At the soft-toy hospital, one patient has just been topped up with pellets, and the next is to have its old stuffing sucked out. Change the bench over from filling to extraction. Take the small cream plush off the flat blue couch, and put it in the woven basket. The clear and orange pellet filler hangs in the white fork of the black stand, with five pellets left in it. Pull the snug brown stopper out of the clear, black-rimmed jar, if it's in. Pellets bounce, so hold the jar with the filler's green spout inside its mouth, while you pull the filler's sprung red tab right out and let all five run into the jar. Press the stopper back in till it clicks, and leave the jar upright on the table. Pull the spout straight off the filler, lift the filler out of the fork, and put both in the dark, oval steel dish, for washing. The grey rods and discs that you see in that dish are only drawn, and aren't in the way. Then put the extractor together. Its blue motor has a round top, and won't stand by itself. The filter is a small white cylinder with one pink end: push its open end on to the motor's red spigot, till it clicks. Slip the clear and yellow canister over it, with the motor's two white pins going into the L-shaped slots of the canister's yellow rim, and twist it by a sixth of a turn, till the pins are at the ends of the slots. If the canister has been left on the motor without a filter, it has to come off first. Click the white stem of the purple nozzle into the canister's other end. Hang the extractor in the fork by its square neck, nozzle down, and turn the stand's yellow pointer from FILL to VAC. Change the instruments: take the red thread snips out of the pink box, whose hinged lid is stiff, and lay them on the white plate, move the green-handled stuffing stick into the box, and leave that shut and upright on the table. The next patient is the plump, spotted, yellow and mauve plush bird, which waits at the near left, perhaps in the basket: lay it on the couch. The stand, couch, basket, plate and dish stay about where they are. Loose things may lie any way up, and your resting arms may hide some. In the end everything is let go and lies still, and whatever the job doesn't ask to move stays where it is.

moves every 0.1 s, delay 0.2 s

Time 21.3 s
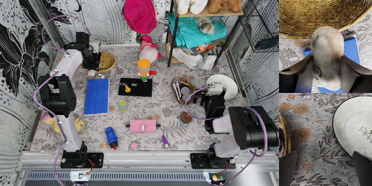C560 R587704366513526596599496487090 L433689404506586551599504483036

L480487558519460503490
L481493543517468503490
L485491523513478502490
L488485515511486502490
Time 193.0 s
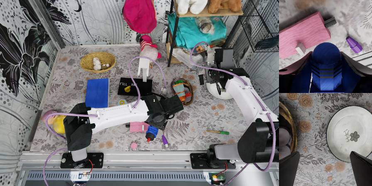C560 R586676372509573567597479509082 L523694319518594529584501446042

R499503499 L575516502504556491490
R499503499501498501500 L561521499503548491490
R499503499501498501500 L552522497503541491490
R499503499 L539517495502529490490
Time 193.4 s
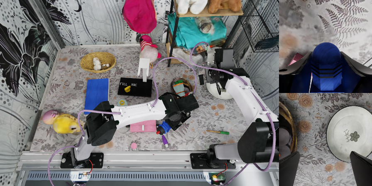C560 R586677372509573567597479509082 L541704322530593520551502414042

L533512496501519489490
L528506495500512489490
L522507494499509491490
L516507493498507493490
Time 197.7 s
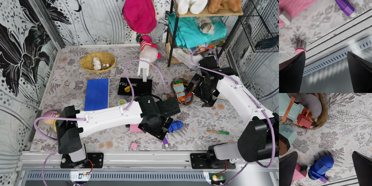C560 R565689345500597524578515440089 L511688302515599508588490454070

R462517445471539524500 L453519485491461507500
R465510453475535521500 L473509492495473503500
R468507460478530518500 L486502497498482501500
R477501476484521512500 L494498501500489500500
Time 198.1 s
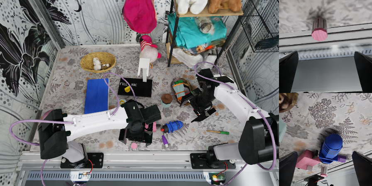C560 R556697330482598502548510413089 L493696296502600500600498491090

R485500485489513508500 L494498502500493501500
R491498492492507504500 L492498501500495502500
R495499493494504502500 L490498501500496502500
R497499491494503501500 L490498501500496502500
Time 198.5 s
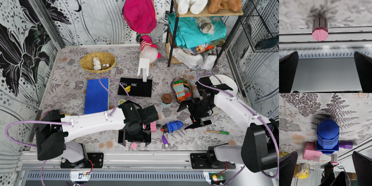C560 R550699324471596496530505405089 L493697295503600499600497500090

R497499491494502501500 L490498501500496502500
R498500490494501501500 L490498501500496502500
R498500490494501500500 L490498501500496502500
R498500490494501500500 L489498501500496503500
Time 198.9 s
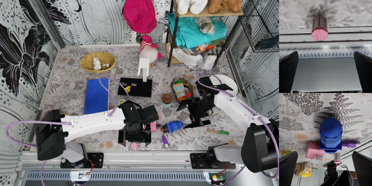C560 R549698325469595496527505404089 L493697295503600499600497500090

R499500490494501500500 L489498501500496503500
R499500490494501500500 L490498501500496503500
R499500490494500500500 L490498501500497503500
R498500490494500500500 L490498501500497503500
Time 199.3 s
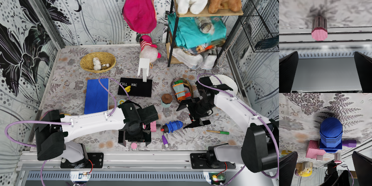C560 R549698325469595496527505404089 L493697296503600499600497501090

R495512489494498500479 L490511501500496503464
R491522488494497501479 L489522501500495503464
R491524487494497501485 L490523501501495503474
R491525489493497501500 L493523502501495502500
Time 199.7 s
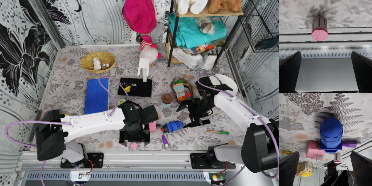C560 R549700324469595496528506404069 L492699295503600499600497502055

R492520493495498501500 L498520504502495500500
R492519493495498500500 L498521504501496501500
R493517492495499500500 L496520503501496502500
R494515491494499500500 L497517504501497503500
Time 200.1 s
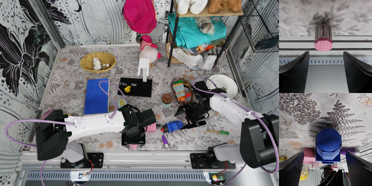C560 R547706323469595494531505405068 L491704295503600499600497504054

R495513492494500500500 L496515503501497503500
R496513491494500500500 L495514503501498503500
R496512490494501500500 L493515502501498503500
R496512490494501500500 L493515502500498503500
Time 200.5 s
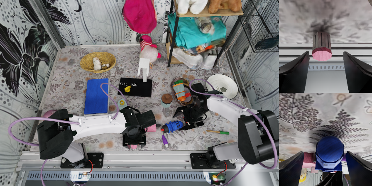C560 R546710323469595494533505406068 L492708295504600499600496506054

R496511490493501499500 L493513502500498504500
R497508490493501499500 L493510502500498504500
R498506490493500499500 L493507501500498504500
R499504489493501499500 L492505501500498504500
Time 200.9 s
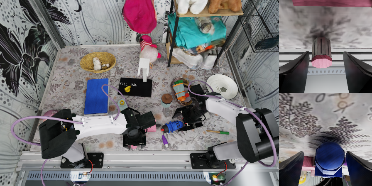C560 R545713323468595495533505406068 L492711295504600499600496506054

R499504489493500499500 L492505501500498504500
R500504488493500499500 L491505501500498504500
R500504488493500499500 L491505501500498504500
R500504488493500499500 L491505501500498504500
R500504488493500499500 L491505500500498504500
R500504488492500499500 L491505500500498504500
R500504488493500499500 L490505500500498504500
R500502490494501499500 L491504501500498504500
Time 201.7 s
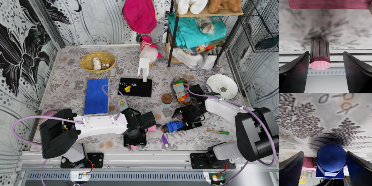C560 R545713323468595495533506406068 L493712296505600500600495506054

R500500491495501499500 L491504500500498504500
R500500492495501500500 L491504501500498504500
R501500492496500500500 L491504501500498504500
R501500492496500499500 L491504501500498504500
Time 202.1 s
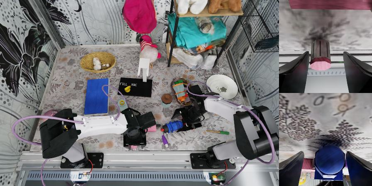C560 R544714323468595493532504405068 L492712296505600500600495506054

R501500492496500499500 L491504501500498504500
R501500492496500499500 L491504501500498504500
R501500492496500499500 L492503501500499504500
R501500492496500499500 L493503501500499504500
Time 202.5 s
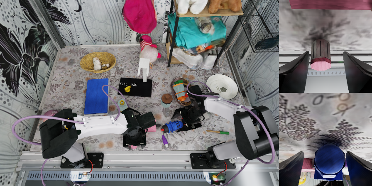C560 R544714323468595493532504405068 L492712295504600499600496506054

R501500492496500499500 L494502501500499503500
R501500493496500499500 L495501501
R501500495497501500500 L495501501
R501500498 L495501501
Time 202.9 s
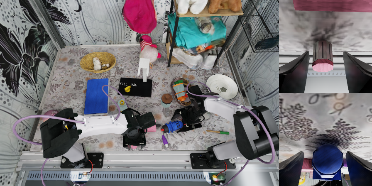C560 R544714321469595491533502406068 L492713295503600499600497507054

L495501501
L495501501
L495501501
L495501500
L496500500
L497500500
